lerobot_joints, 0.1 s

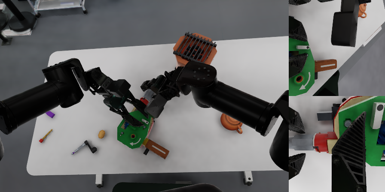R joints -66 -18 87 -66 25 -9 42, 549 61 28, 25 44 -86, 44 74 50, 44. L joints -83 40 -112 -75 41 -16 -63, 408 73 93, -35 -61 -71, -87 50 0, 28. Camera 155 -3 854, 42 9 -90, 3 -100 -9
{"right_j1.pos": -66.3, "right_j2.pos": -18.3, "right_j3.pos": 87.4, "right_j4.pos": -65.6, "right_j5.pos": 24.7, "right_j6.pos": -9.0, "right_j7.pos": 42.1, "right_grip.pos": 46, "left_j1.pos": -83.2, "left_j2.pos": 40.2, "left_j3.pos": -111.6, "left_j4.pos": -75.1, "left_j5.pos": 40.7, "left_j6.pos": -16.4, "left_j7.pos": -63.3, "left_grip.pos": 30}

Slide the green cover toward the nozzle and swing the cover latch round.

{"right_j1.pos": -66.1, "right_j2.pos": -18.4, "right_j3.pos": 87.5, "right_j4.pos": -65.8, "right_j5.pos": 24.8, "right_j6.pos": -8.8, "right_j7.pos": 42.0, "right_grip.pos": 0, "left_j1.pos": -83.0, "left_j2.pos": 39.8, "left_j3.pos": -111.5, "left_j4.pos": -74.4, "left_j5.pos": 40.9, "left_j6.pos": -16.8, "left_j7.pos": -64.0, "left_grip.pos": 0}
